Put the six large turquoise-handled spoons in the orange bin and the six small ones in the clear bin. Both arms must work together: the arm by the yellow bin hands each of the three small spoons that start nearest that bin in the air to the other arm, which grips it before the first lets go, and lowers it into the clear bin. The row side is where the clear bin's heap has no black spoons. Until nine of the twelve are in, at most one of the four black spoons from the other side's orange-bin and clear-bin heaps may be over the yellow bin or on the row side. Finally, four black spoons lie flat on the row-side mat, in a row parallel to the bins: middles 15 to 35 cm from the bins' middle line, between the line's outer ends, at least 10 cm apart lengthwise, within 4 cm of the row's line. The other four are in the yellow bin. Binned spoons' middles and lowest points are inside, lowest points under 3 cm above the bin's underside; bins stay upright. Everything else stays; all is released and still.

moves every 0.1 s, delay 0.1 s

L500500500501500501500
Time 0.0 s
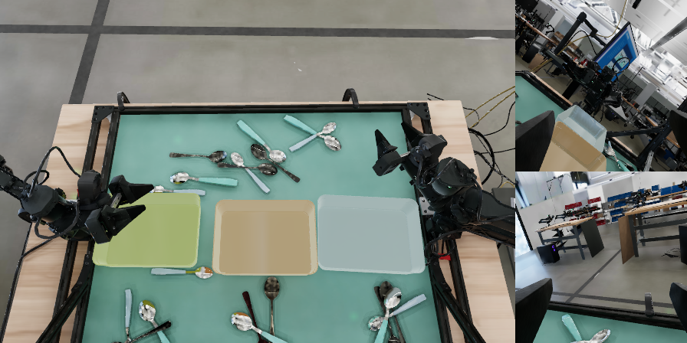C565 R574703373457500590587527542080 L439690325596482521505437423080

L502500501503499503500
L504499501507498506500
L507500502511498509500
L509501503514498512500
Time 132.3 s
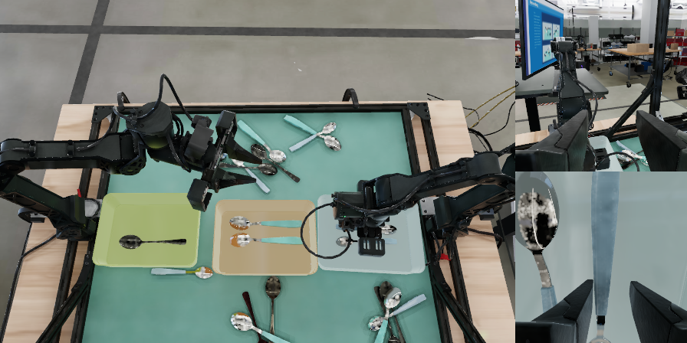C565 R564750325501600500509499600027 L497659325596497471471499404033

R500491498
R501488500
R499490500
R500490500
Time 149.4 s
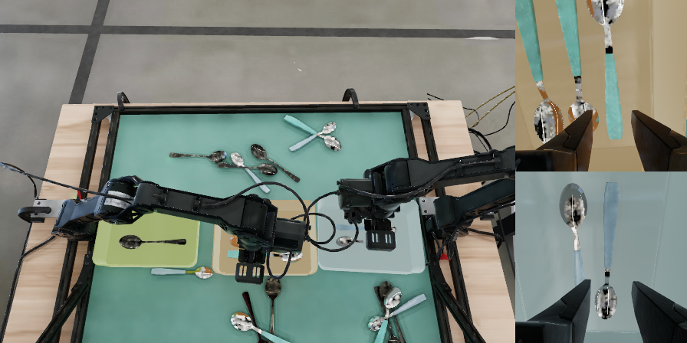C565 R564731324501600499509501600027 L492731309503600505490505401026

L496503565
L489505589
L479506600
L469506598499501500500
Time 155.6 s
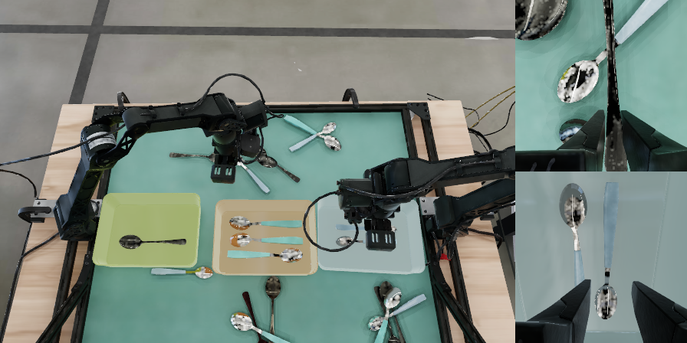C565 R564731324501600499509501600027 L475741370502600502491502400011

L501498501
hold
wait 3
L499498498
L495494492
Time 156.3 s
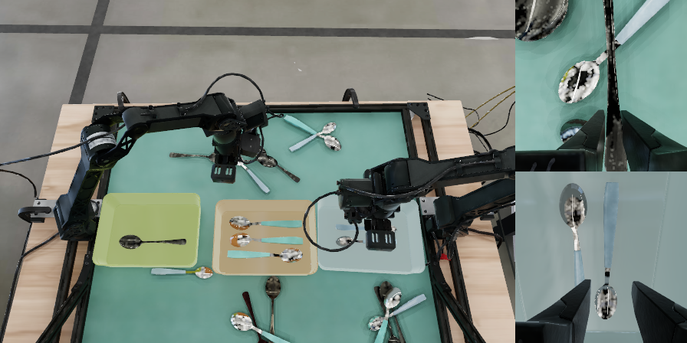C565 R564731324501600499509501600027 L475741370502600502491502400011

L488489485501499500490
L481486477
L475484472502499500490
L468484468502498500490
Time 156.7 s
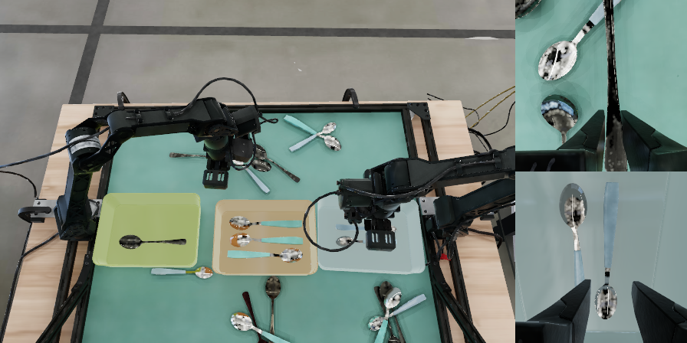C565 R564731324501600499509501600027 L468735362502600503492504400011

L462485466502498500490
L456488465502498501490
L452492466503498500490
L448497468503498500490
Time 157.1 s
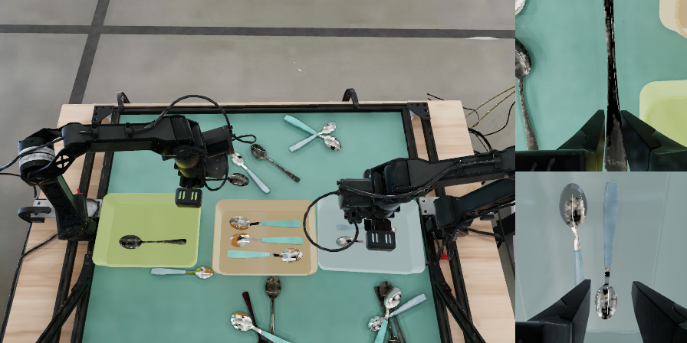C565 R564731324501600499509501600027 L451729348502600507495508400011

L447502471502498500490
L449507476502498500490
L452511480502498500490
L455514484503498499490
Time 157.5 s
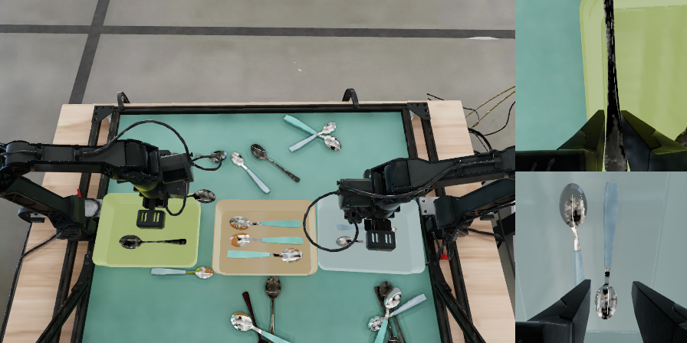C565 R564731324501600499509501600027 L430731338502599511498511401011

L462515488502498499490
L469514491
L478511494501499500490
L487507497
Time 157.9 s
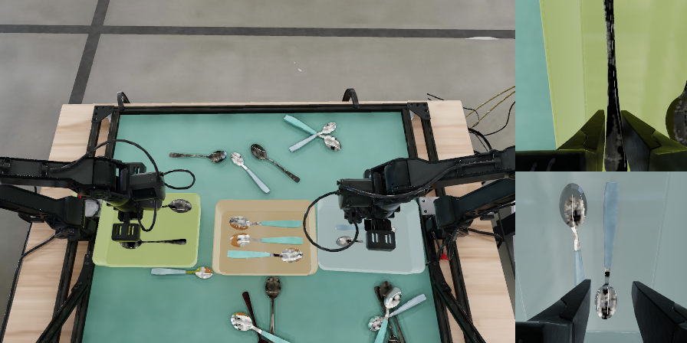C565 R564731324501600499509501600027 L417736334503599513499513401011

L495503499
hold
hold
hold
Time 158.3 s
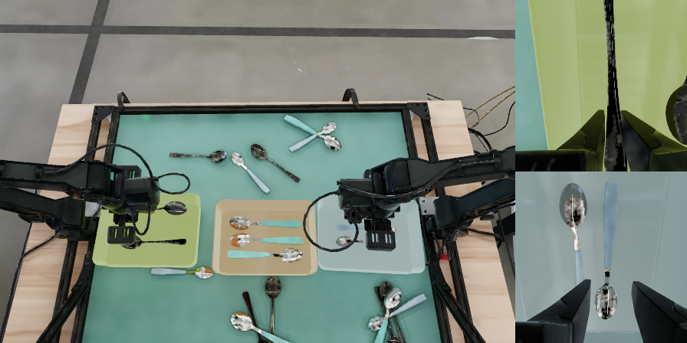C565 R564731324501600499509501600027 L416737334503599514500514401011

hold
L501509500
L503528500
L501543501
L499537500
L499517500
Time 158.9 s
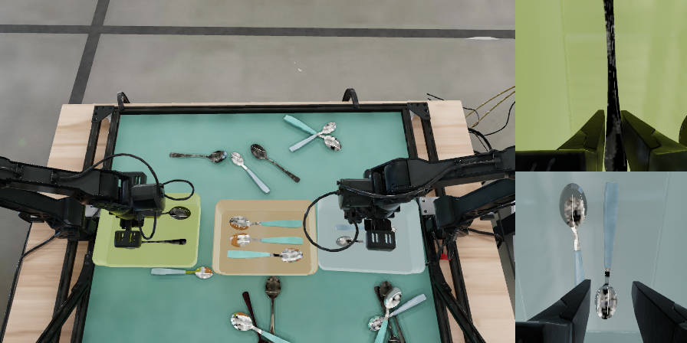C565 R564731324501600499509501600027 L417750334504599514500514401011

L500503500
hold
hold
hold
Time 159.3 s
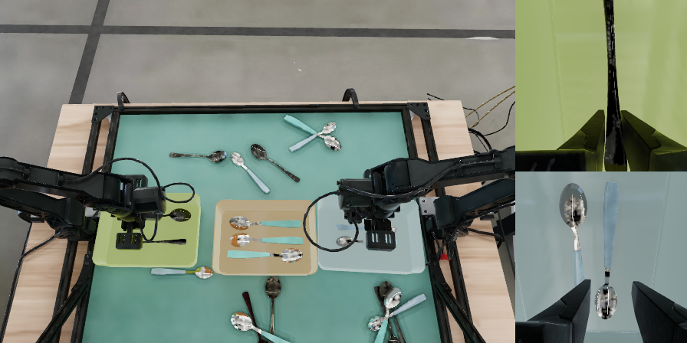C565 R564731324501600499509501600027 L416751334502599514500514401011

hold
L500500500500500500520
L500500500500500500520
L500500500500500499516
hold
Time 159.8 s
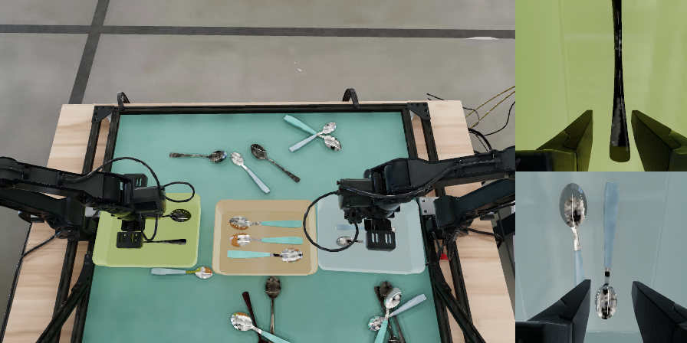C565 R564731324501600499509501600027 L416750335503599515500515401028

hold
hold
hold
L500495499
L499489499
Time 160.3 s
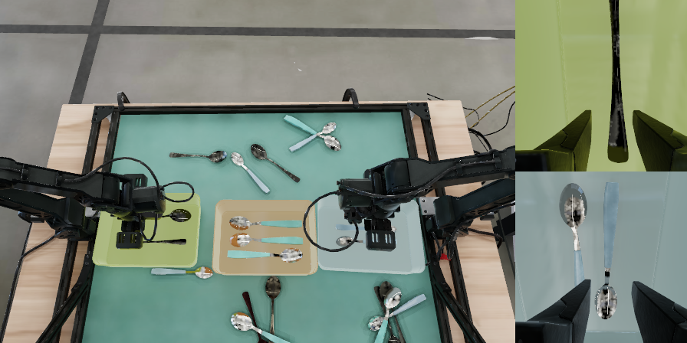C565 R564731324501600499509501600027 L417750334504599514500514401029

L500490500
L500490501
L500488501
L500491501
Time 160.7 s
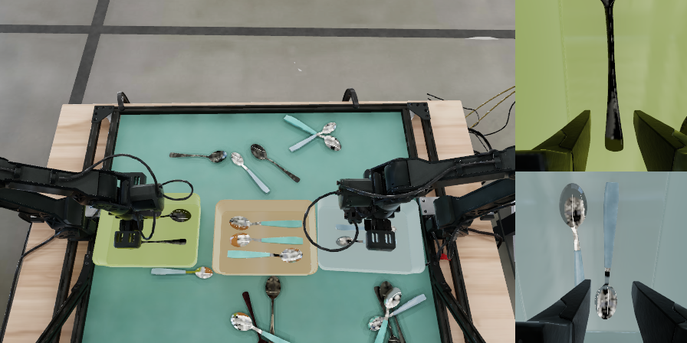C565 R564731324501600499509501600027 L417745334504599513500513401029

L500490501
L500487501
L500490501
L499491500
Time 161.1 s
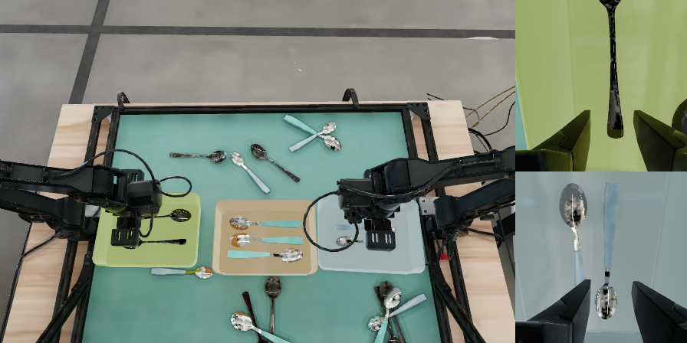C565 R564731324501600499509501600027 L416741334503599513500513401029

L501488500
L500490501
L499490501
L500488501
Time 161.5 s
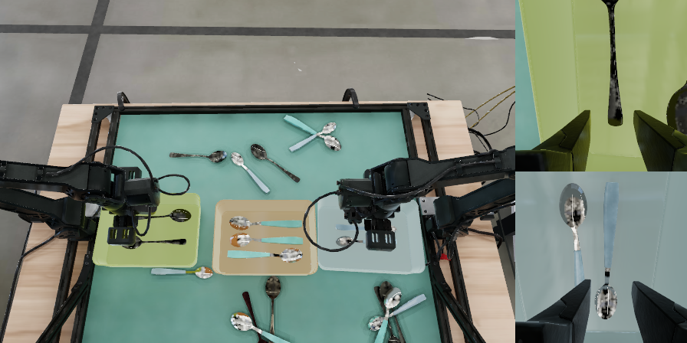C565 R564731324501600499509501600027 L416738334504599513500513401029

L500490501
L500490501
L501487500
L500491500
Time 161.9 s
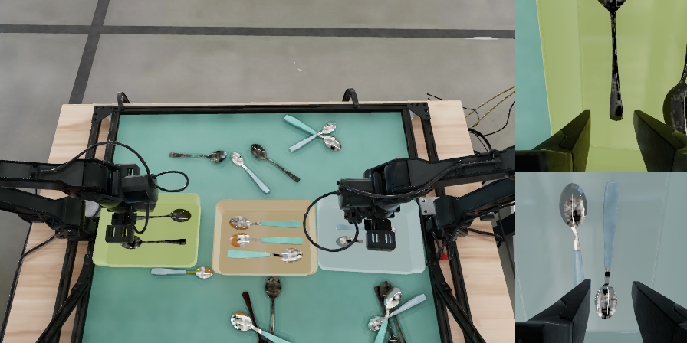C565 R564731324501600499509501600027 L416733334504599513500513401029

L500491501
L500488501
L500490501
L499497501
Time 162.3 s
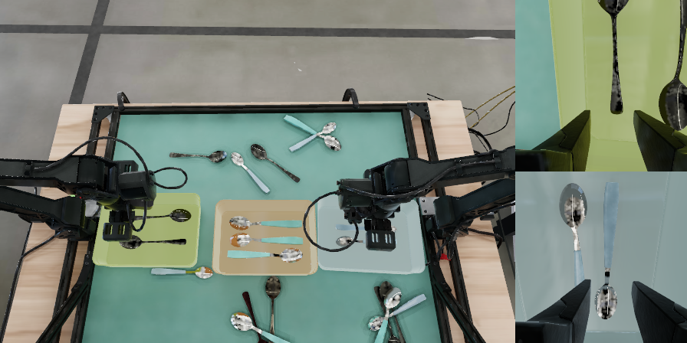C565 R564731324501600499509501600027 L416729334503599513500513401029

hold
hold
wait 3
R498500498500498500500
R493499492500494501500
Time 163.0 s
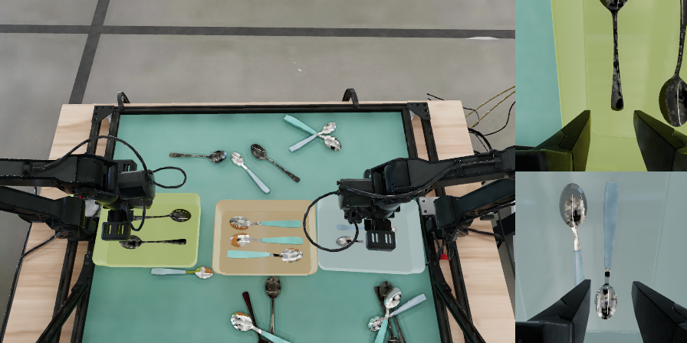C565 R564731324501600499509501600027 L416729334504599514500514401029

R486499482500488501500
R480499471500483502500
R477500460500478502500
R477502449500475502500
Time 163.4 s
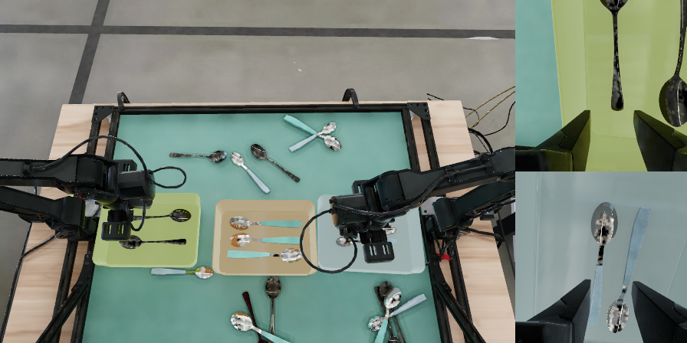C565 R557731314499600499487501599027 L416729334504599514500514401029

R480503439499472503500
R487504431498470503500
R495506425498469503500
R503508422499470503500
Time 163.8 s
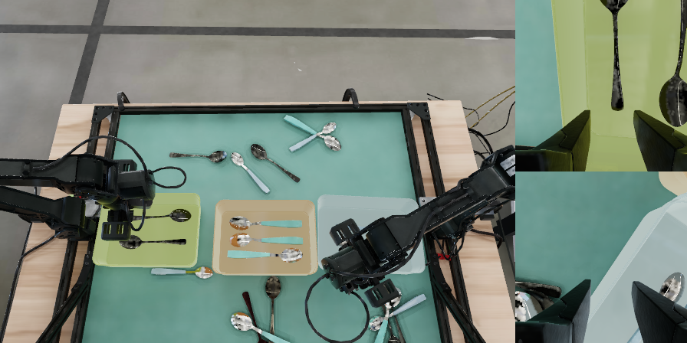C565 R551733288497600497448501585027 L416729334504599514500514401029

R511510423499471502500
R519510428498473502500
R524510437498476502500
R524509448498480502500
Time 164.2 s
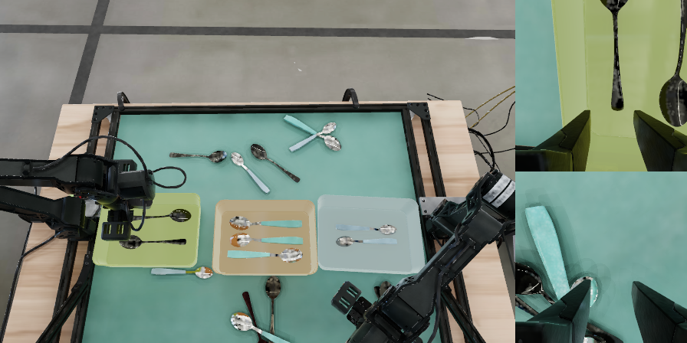C565 R557738259496600493420501560027 L416729334504599514500514401029

R521508462499485501500
R513504477499491500500
R505501491500497500500
R501500498
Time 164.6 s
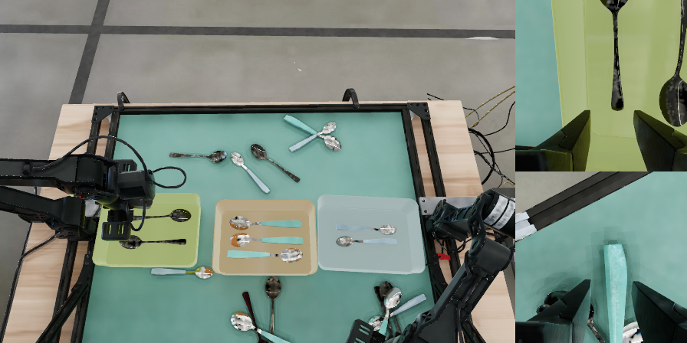C565 R563740249496600492412500548027 L416729334504599514500514401029

hold
hold
hold
R498505501500500500512
R498510502500500500512
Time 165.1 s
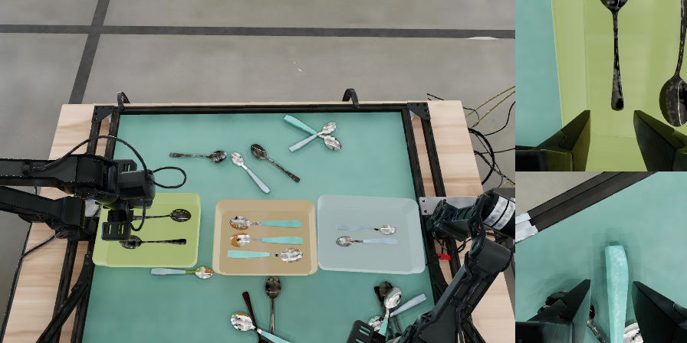C565 R563741249496600492412500548032 L416729334504599514500514401029

R498510502500500500508
R498510502
R498509502
R499510503
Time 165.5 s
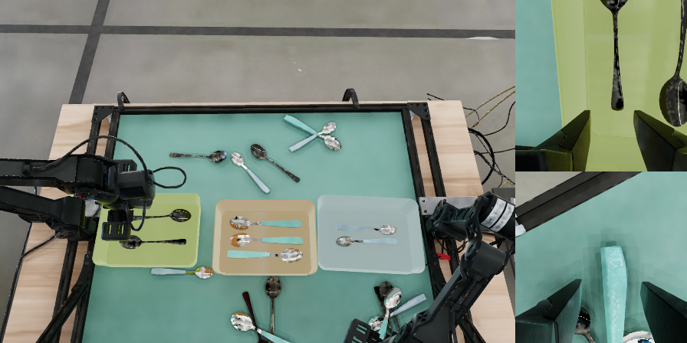C565 R562745250496600492412500548040 L416729334503599514500514401029

R500509502
R500508501
R499507500
R499505500
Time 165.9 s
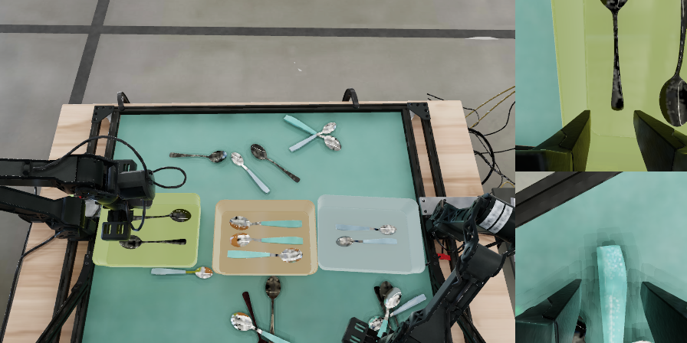C565 R562748250496600492412500548040 L416729334503599514500514401029

R500505500
R500505500
R500505500
R500505501
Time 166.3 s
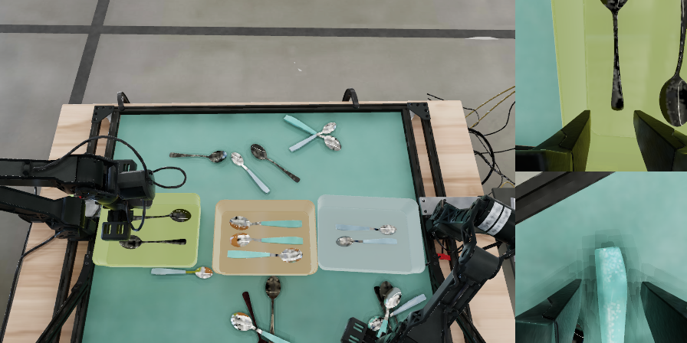C565 R562750251496600492412500548040 L416729334503599514500514401029

R500503500
R499503500
R500504500
R500504500
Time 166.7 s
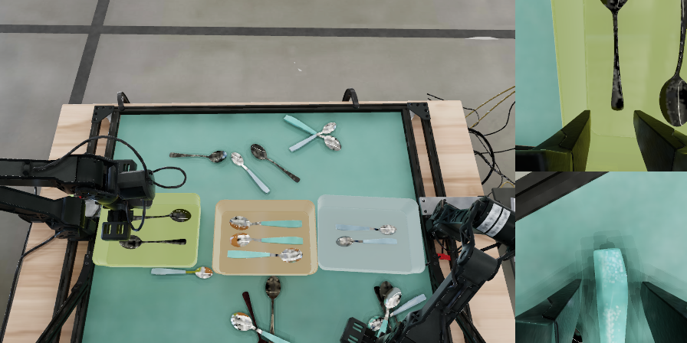C565 R562751251496600492412500548040 L416729334503599514500514401029

R500504500
R500505500
R500506500
R501507501
